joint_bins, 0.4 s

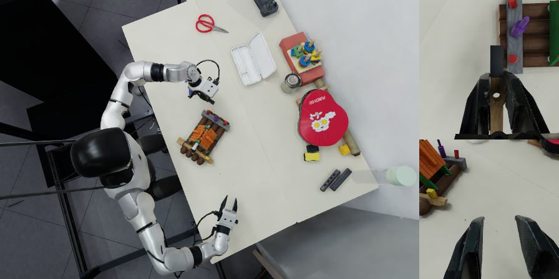R joints -39 -92 77 14 86 -33 50, 293 -248 120, 59 72 -37, 77 -63 0, 30. L joints -85 67 -68 14 -49 51 -52, 361 165 125, 27 -42 -87, -84 -55 1, 13. Camera 240 -160 1040, 7 17 -98, 93 -37 0

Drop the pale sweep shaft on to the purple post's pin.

128 128 128 128 128 128 128 97 118 91 124 156 162 94 84 0
